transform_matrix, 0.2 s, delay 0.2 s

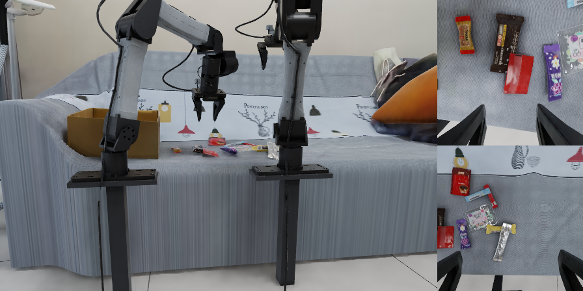R 272 -275 306, 46 -1 -89, 1 -100 2, 98. L 241 -27 133, 23 6 -97, 13 -99 -3, 50. Camera -790 80 226, 97 -14 -18, -14 -99 0
right matrix: 0.885 0.014 0.465 0.272 0.024 -1.000 -0.015 -0.275 0.464 0.024 -0.885 0.306; gripper: 0.098
left matrix: 0.964 0.134 0.229 0.241 0.124 -0.991 0.059 -0.027 0.234 -0.029 -0.972 0.133; gripper: 0.050

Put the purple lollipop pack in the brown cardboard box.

left matrix: 0.960 0.199 0.197 0.240 0.193 -0.980 0.049 -0.082 0.203 -0.009 -0.979 0.093; gripper: 0.049
